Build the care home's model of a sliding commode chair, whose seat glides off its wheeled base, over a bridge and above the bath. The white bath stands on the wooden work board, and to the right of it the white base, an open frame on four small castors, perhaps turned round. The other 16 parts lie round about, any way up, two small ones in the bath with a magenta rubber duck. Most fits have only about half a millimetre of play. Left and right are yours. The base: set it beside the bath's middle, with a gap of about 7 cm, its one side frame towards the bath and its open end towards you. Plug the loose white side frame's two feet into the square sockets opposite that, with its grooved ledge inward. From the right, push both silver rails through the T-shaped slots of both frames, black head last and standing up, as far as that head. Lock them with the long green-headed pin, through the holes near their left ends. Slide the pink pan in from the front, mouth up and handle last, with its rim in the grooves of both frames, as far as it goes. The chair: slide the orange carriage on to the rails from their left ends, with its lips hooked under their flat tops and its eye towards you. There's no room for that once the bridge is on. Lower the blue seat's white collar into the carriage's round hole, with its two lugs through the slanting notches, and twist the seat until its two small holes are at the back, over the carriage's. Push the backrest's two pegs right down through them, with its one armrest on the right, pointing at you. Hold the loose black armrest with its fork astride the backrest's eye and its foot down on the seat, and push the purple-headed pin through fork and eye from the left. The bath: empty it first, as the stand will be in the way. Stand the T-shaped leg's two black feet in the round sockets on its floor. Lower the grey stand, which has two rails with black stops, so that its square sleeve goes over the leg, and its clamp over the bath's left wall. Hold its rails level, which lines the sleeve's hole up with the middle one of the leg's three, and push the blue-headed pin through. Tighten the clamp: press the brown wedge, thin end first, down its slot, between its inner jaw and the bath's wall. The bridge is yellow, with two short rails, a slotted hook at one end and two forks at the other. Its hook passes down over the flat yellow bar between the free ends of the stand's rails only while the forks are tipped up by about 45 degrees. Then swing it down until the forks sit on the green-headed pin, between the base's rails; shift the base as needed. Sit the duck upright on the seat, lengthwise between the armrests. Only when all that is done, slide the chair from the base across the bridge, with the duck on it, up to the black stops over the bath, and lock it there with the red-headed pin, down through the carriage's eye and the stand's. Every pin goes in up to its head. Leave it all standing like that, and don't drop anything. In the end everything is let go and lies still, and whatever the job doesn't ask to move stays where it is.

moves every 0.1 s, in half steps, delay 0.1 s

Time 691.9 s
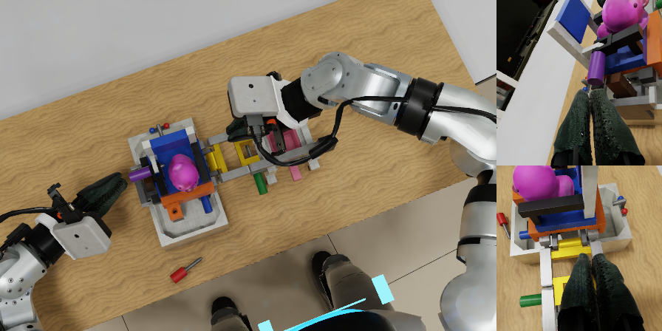C575 R488707317426565480479507598000e560667303 L453704303561526575544568441000e441688230

R521510519501508496500
R519510522505510498500
R519510522507510498500
R519510522507510498500
R516510519505508498500
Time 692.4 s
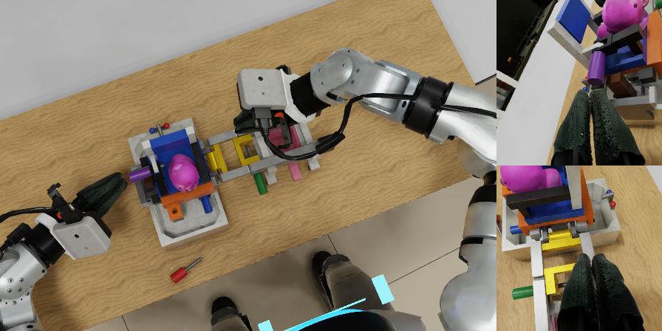C575 R490707320425564484483505598000e562667303 L453704303561526575544568441000e441688230

R516510515503506497500
R513512510
R513512510
R512512507
R512512507
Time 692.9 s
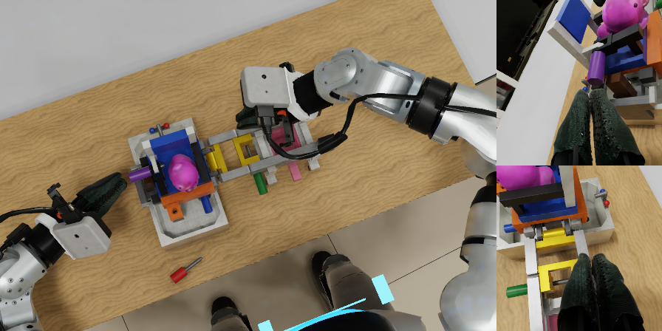C575 R491707321424564487485503599000e563667303 L453704303561526575544568441000e441688230

R512512507
R512510507
R512512507
R509508505
R509508505
R509508505
R507508503
R507508503
R507506503
R506506502
R506506502
R506506502
R506506502
R506506502
R506506502
R506506502
R504504501
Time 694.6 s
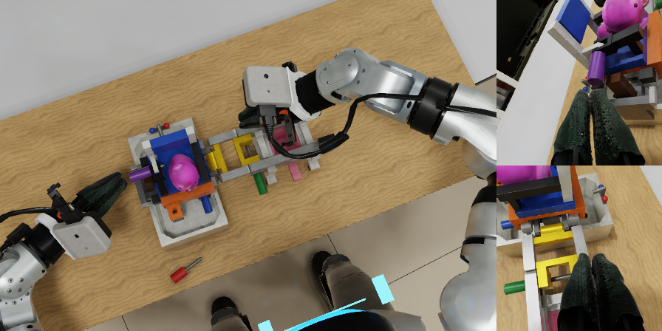C575 R492708322425565488486503599000e563667303 L453704303561526575544568441000e441688230

R504502501
hold
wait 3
L492488499500500500536
L484474496500500500536
L486458497500498500526
